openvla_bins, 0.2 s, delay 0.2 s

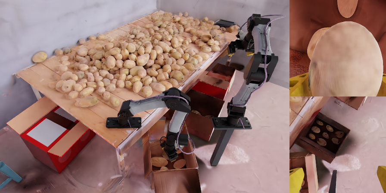R 548 -248 1145, 2 37 93, 100 -1 -1, 94. L 151 376 1280, -1 74 67, 46 59 -66, 66. Camera 1325, 0 -75 -66

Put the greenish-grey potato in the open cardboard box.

128 128 128 128 128 128 255 128 128 128 128 128 128 254
